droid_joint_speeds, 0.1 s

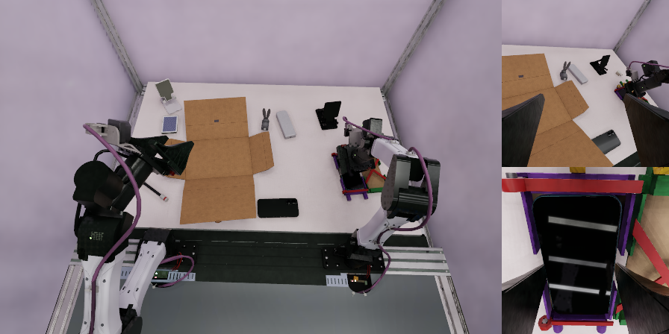R joints -8 99 58 -31 -6 -16, 328 -344 20, 33 6 -94, 17 -99 0, 72. L joints -5 27 62 -31 21 -24, 174 216 408, 90 -43 7, -42 -83 37, 87. Camera -187 29 930, 49 1 -87, 3 -100 0

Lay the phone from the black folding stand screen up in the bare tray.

[0.00, -0.04, 0.08, -0.12, -0.02, 0.00, 0.04, 0.00, 0.00, 0.00, 0.00, 0.00, 0.00, 0.00]
